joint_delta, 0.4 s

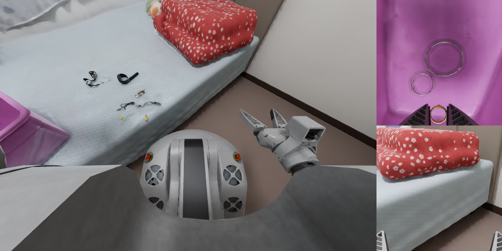R joints -148 6 8 -168 6 0 7, 287 -258 121, 94 0 -34, 0 -100 1, 119. L joints -80 18 -103 -95 -19 -35 30, 224 786 130, 11 38 -92, -95 31 2, 18. Base. Head 0 62. Camera 35 25 482, 46 0 -89, 0 -100 0

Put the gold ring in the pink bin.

L545593470586445504468494 B500500500 E500499
